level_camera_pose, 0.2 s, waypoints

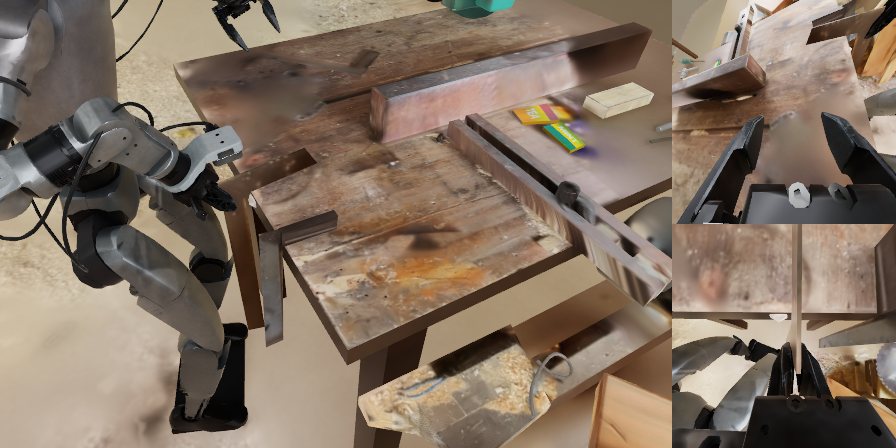R -158 489 547, 49 82 28, 48 2 -88, 2. L -129 351 832, 57 61 -56, -82 36 -44, 58. Camera 497, 0 70 72, 100 -1 0
R461622387549582528548502412002 L468588458557561444418536456058

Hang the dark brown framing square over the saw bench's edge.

R460622386549582528547502412000 L468588458556560444418536456059
